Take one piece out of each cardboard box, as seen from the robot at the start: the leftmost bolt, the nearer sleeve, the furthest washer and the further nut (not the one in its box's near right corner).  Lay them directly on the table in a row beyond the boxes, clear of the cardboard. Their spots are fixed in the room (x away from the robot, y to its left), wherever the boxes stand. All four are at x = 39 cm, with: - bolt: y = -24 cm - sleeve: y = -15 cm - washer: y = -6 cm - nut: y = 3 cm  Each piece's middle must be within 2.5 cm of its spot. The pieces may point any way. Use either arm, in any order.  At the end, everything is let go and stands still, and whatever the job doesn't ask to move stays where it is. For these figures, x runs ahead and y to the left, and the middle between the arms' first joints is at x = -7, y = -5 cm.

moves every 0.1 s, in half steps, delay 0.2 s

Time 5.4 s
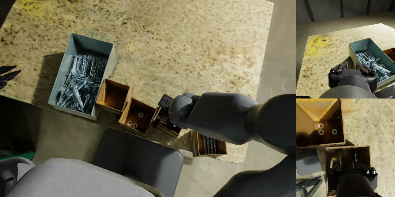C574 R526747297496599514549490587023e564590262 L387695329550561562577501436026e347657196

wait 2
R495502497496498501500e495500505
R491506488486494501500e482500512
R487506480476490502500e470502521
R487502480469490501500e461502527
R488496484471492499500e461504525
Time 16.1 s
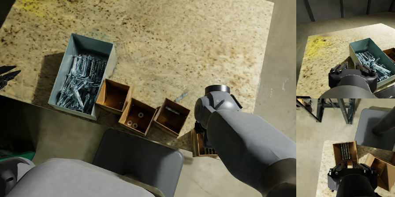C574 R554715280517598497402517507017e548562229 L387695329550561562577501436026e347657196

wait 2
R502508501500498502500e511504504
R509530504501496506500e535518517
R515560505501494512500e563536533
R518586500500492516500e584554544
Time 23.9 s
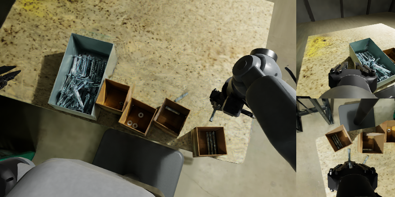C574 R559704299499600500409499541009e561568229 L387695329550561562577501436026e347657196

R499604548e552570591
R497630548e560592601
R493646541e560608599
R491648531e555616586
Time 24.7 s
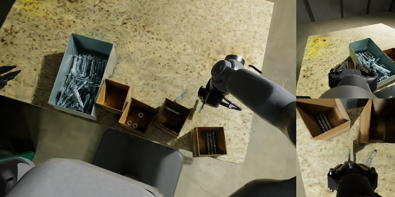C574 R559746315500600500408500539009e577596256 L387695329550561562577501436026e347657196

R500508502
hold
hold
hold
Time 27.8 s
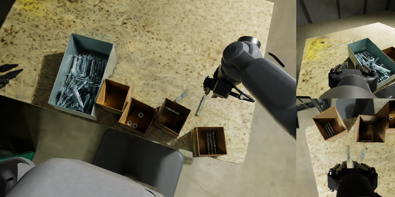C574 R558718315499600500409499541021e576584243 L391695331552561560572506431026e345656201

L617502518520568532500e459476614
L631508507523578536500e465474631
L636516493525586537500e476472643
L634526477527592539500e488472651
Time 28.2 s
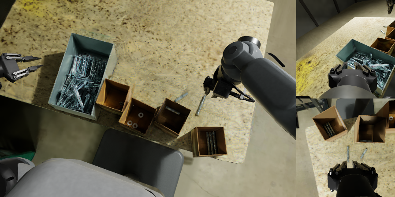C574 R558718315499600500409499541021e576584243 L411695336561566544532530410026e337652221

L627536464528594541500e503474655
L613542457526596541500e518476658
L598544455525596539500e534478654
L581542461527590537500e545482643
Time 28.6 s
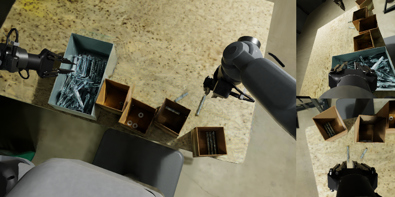C574 R558718315499600500409499541021e576584243 L437701331560579516459547422026e336646252

L567540468528584534500e554484629
L556534475526576533500e559486614
L545526483523566528500e559490597
L539520491521554522500e552494574
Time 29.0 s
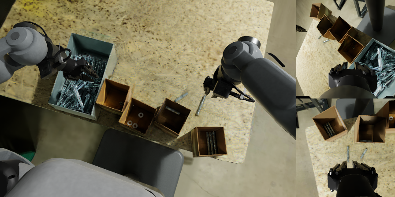C574 R558718315499600500409499541021e576584243 L452710325540592500411539475026e345643281

L528514496516538515500e541496552
L517508494508522508500e523498530
L506504499503508503500e509500510
hold
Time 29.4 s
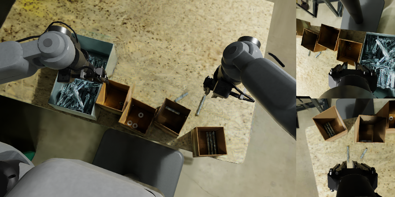C574 R558718315499600500409499541021e576584243 L460713324527596501404527512026e354641295

hold
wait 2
L506518499500502502500e508502508
L524568490499508504500e530508532
L541624474494516508500e554516555
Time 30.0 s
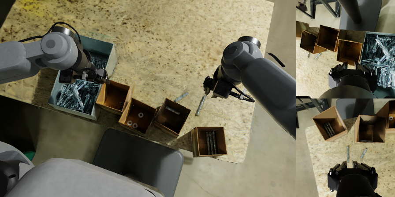C574 R558718315499600500409499541021e576584243 L460714324526597502404525515026e357642298

L541656454492522510500e570526564
L531648448494522510500e568530554
L516602455496516507500e547522534
L503544479497506503500e520510514
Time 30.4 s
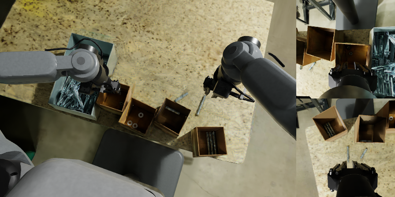C574 R558718315499600500409499541021e576584243 L469738319522598497406522527026e366645307

L499510496
hold
hold
hold
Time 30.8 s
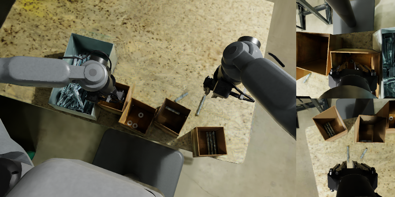C574 R558718315499600500409499541021e576584243 L470747314520598495407520531026e371647311

L500506498
L501512496
L501516496
L501518498e510488508
L500510500500500500474e510486508
L497502505502500501474
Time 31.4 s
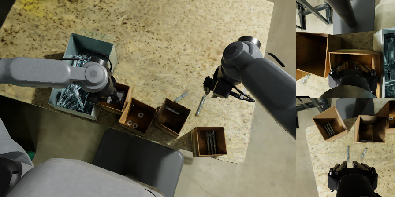C574 R558718315499600500409499541021e576584243 L471749314520598494407521531026e372648311

L500500502502500500485
L500500500500500500485
L501500498500500500485
L492456502
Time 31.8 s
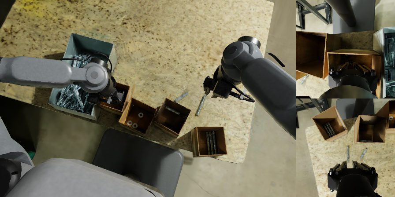C574 R558718315499600500409499541021e576584243 L470750314520598495407520531015e372646312

L483412506
L486388511
L486390509
L495392515
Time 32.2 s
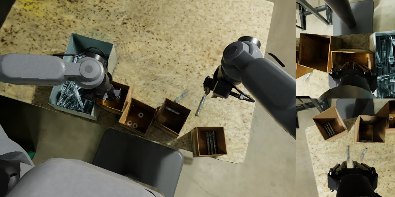C574 R558718315499600500409499541021e576584243 L468739314519598494407520530015e369642309

L507396523
L539414542502496500490
L563430559502492500490
L575438565504490499490
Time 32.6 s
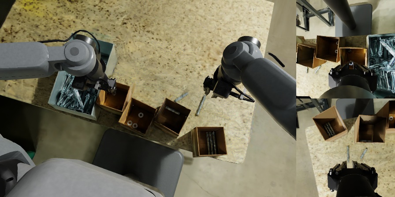C574 R558718315499600500409499541021e576584243 L468719317519598494407520530015e367633307

L575440565504490499490e572446535
L544464539e543460519
L511486520
hold
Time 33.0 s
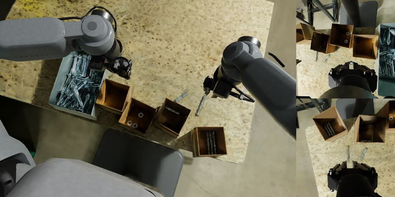C574 R558718315499600500409499541021e576584243 L481707328520598496405520525015e379626314

hold
hold
L508524508e510508508
L530584530498496499490e537530526
L547660545496496501490e567560542
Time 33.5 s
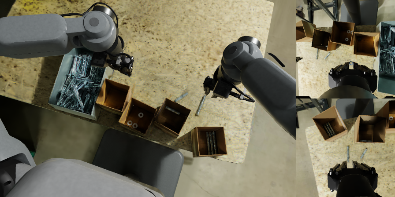C574 R558718315499600500409499541021e576584243 L482706330520598497405520525015e381625315

L546706541e585582546
L536700521499502502490e578584535
L518640506e552560519
L504560501e522528507
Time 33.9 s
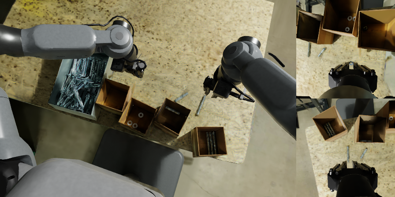C574 R558718315499600500409499541021e576584243 L492738338521598497405521524015e393635322

L503512503
hold
hold
hold
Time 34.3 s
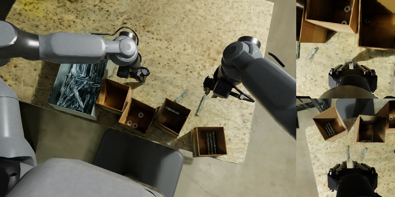C574 R558718315499600500409499541021e576584243 L493750338520598496405520524015e398642324

L502500500500502500514
L502498500500500500514
L502496500500500500512
L501494498
L501448498
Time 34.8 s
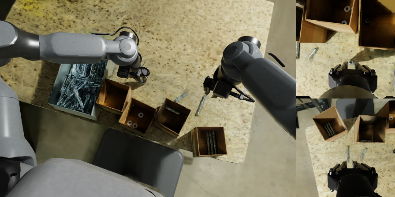C574 R558718315499600500409499541021e576584243 L493750338520598496405520524026e398641324

L501402498
L505376505509498502500
L502380501512496507500
L500390473512498507500
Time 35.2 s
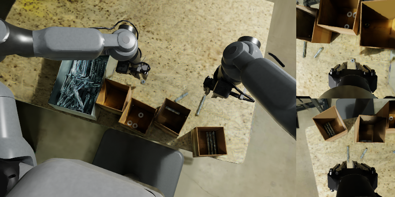C574 R558718315499600500409499541021e576584243 L493738338519598497405519523028e397635323

L497400453514498507500
L490418422512498509500
L488432404512498507500
L486438396512500507500
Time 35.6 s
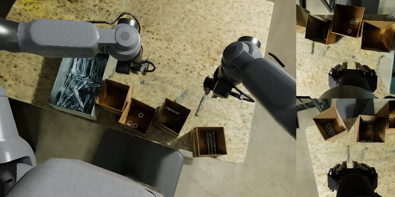C574 R558718315499600500409499541021e576584243 L492716333512599506403511520028e397623321

L484438397512500509500e529410475
L485438399512500509500e540394468
L480440406514500509500
L487466443508502506500
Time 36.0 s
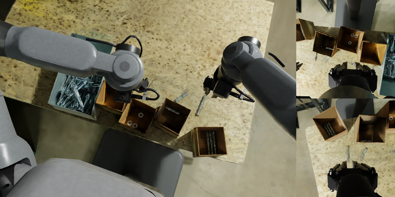C574 R558718315499600500409499541021e576584243 L489703313506599514402504518028e400610318

L495490481e507474488
L495500497e500486492
hold
hold
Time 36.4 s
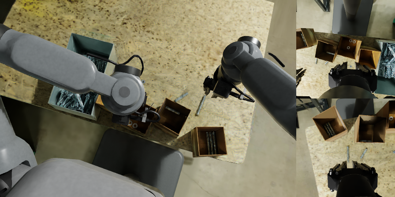C574 R558718315499600500409499541021e576584243 L487697303503598519402500518028e405599314

hold
L501510498e506498501
L514532499498504500500e523496503
L526564498494510501500e546496506
L530592497490514502500e567496507
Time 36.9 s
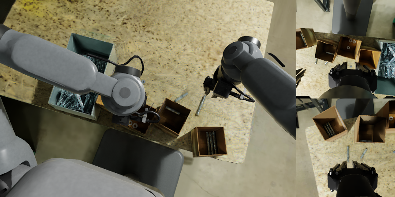C574 R558718315499600500409499541021e576584243 L488698303503598519402500519028e407599314

L526614496489514505500e581498506
L516626498489516507500e593500503
L504630499489516507500e596504498
L492622502489514507500e593506495
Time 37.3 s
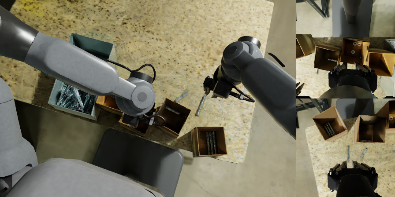C574 R558718315499600500409499541021e576584243 L495718301504599511405501530028e420598315

L482610504491514506500e586508490
L478590509493512506500e575508489
L478566509495508505500e557508491
L486538509e534506494
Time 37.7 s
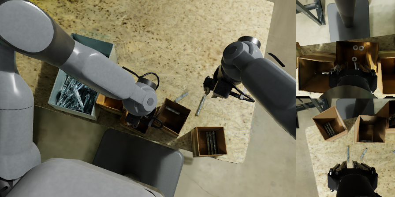C574 R558718315499600500409499541021e576584243 L494742300502600503409501541028e438599314

L493516506e514504497
L499504502
hold
hold
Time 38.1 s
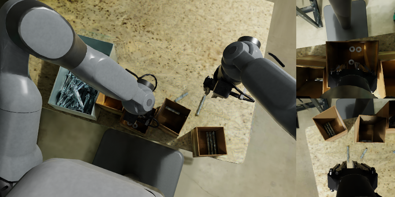C574 R558718315499600500409499541021e576584243 L491749301500600501410499543028e445599313

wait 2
L500504502
L498506500
L498506500e467532526
L500506500e459542534
L503506495
